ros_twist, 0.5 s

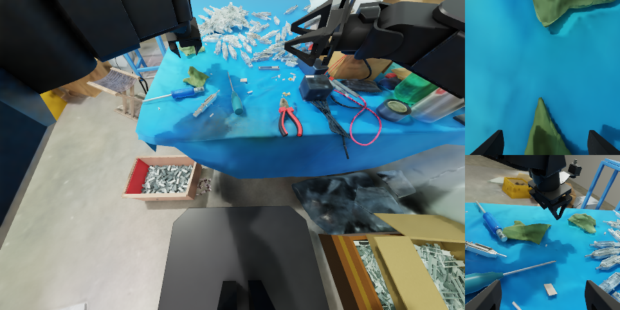R 609 -123 172, 41 90 -16, 90 -36 25, 59. L 793 186 68, 45 14 -88, 29 -96 -1, 59. Base. Camera 219 25 306, 48 0 -88, -2 -100 -1

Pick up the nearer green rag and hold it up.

right_twist: {linear: {x: 0.007, y: 0.005, z: -0.004}, angular: {x: 0.02, y: -0.02, z: 0.02}}
right_gripper: {position: 0.055}
left_twist: {linear: {x: 0.006, y: 0.001, z: -0.011}, angular: {x: 0.00, y: 0.00, z: 0.01}}
left_gripper: {position: 0.059}
cmd_vel: {linear: {x: 0.000, y: 0.000}, angular: {z: 0.000}}
